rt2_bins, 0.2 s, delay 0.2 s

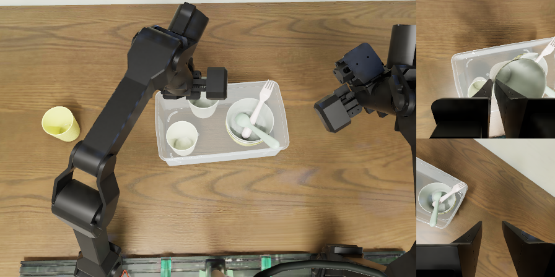R 342 -254 279, 53 5 -85, 49 -83 26, 29. L 369 69 201, 20 -13 -97, -7 -99 12, 2. Camera 31 30 888, 32 -1 -95, 0 -100 1

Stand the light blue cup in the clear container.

0 128 128 128 128 128 128 167 132 126 111 128 128 128 255
